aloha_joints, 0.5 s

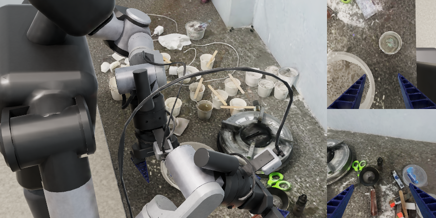R joints -9 -25 -18 -135 -35 85 -91, 437 -294 180, 79 13 -60, 18 -98 1, 103. L joints -66 28 -66 -122 56 78 76, 219 -105 92, 3 -45 -89, -100 -3 -1, 64. Camera 43 -738 979, 20 69 -70, 96 -28 0
[-1.148, 0.490, -1.154, -2.126, 0.974, 1.357, 1.327, 0.61, -0.165, -0.433, -0.315, -2.351, -0.609, 1.490, -1.581, 1.00]

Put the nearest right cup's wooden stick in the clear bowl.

[-1.087, 0.755, -1.099, -2.235, 1.110, 1.304, 1.512, 0.50, -0.165, -0.433, -0.315, -2.351, -0.609, 1.490, -1.581, 1.00]
